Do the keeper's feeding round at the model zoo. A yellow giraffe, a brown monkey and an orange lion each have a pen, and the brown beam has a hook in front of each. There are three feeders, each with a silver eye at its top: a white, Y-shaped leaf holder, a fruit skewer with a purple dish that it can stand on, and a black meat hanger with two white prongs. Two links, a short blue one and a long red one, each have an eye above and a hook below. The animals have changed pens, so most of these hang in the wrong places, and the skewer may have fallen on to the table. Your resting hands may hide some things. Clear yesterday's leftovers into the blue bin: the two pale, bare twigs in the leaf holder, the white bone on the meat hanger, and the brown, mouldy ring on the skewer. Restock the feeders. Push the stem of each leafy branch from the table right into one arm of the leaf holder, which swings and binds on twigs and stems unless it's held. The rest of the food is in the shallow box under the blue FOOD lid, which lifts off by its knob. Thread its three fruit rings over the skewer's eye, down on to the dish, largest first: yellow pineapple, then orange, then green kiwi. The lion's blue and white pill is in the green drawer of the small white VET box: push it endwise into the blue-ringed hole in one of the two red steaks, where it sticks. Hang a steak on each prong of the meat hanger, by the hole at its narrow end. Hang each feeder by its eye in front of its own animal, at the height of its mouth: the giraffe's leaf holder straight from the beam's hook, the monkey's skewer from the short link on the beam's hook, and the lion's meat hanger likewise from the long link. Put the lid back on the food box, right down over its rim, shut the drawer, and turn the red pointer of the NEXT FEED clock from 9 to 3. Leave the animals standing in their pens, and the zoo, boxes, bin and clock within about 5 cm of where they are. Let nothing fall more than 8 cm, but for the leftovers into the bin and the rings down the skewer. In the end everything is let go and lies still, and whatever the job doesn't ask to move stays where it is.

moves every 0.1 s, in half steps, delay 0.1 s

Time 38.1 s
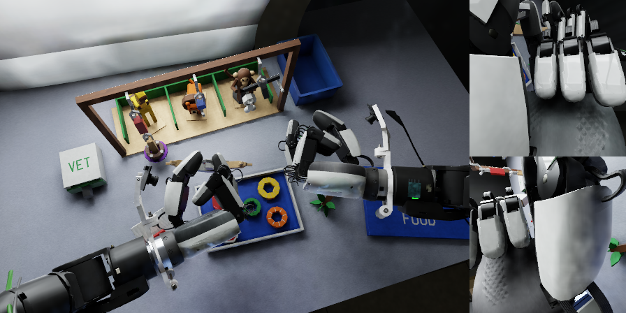C568 R528623317471537588595500532026 L487617297505537593600502494014

L495480448526534505491
L495482448526534505491
R471506505 L496484455524530504491
R441512509 L495486462518524503491
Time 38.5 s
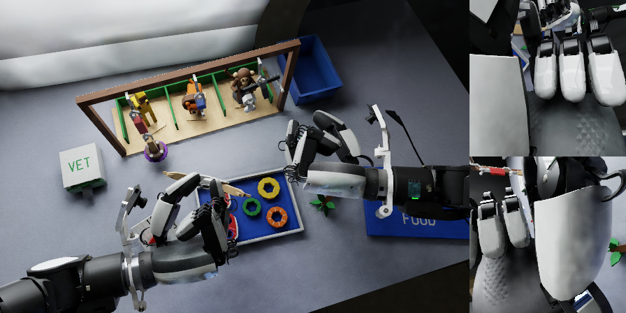C568 R528623318472537588595498531026 L487613285528519594595510469014

R423514510 L496488467516522503491
R421514508 L496488467516522503491
R431512508 L495490471514518503491
R442510505 L496492477512514502491
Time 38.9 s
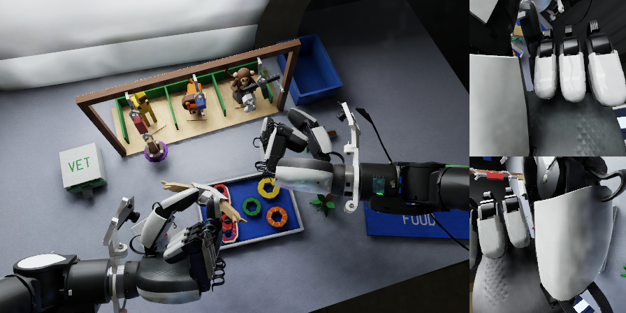C568 R516625320472537588595499531026 L487612279540511591590515459014

R454508506 L497492481508512501491
R463508503 L497494485506510501491
R475504503 L498494491506506501491
R487502502 L498494489506508501491
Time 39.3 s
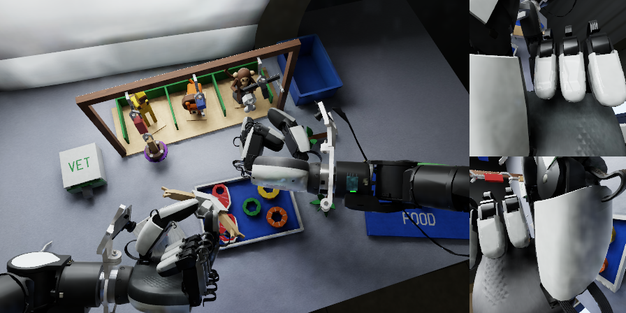C568 R508627321471537588595499532026 L487611276547507588586518452014

R496500501 L498494487508510501491
L497494485508510501491
L497492485508510500491
L499492486508510500491
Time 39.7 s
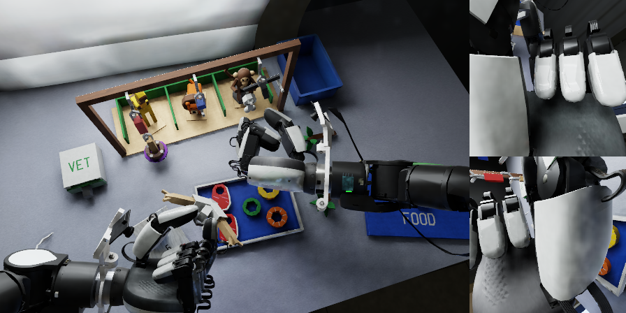C568 R508627321471537588595499532026 L487610273553503585582522448014

L499492486506510501491
L500494492504506501491
L498494498
L498496502
